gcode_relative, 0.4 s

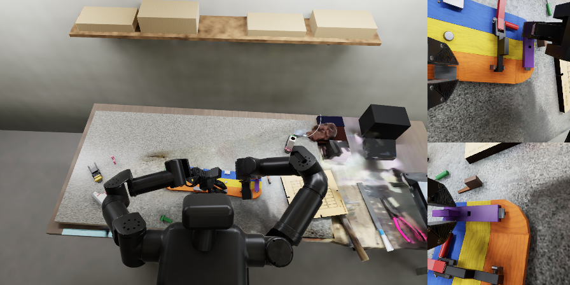R 447 -239 53, 31 -39 -87, 7 92 -39, 20. L 366 -68 35, -2 -66 -75, -100 3 0, 20. Camera -151 -37 1344, 53 2 -85, 5 -100 0

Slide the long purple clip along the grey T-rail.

T1 G91 G1 X2.9 Y-0.6 Z-0.4 A0.5 B2.5 C-0.7 S25.7
T2 G91 G1 X0.0 Y0.0 Z0.0 A0.0 B0.0 C0.0 S0.0
